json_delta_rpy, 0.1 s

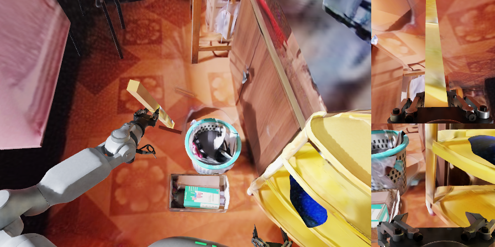R 307 -210 242, 82 13 -56, 15 -99 -1, 97. L 634 334 389, 88 -6 -47, 6 100 -1, 33. Camera 108 66 1246, 49 12 -86, 24 -97 0

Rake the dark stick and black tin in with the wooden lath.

{"left": {"position": {"x": -11.1, "y": 0.6, "z": 0.4}, "grip": 0.00}}
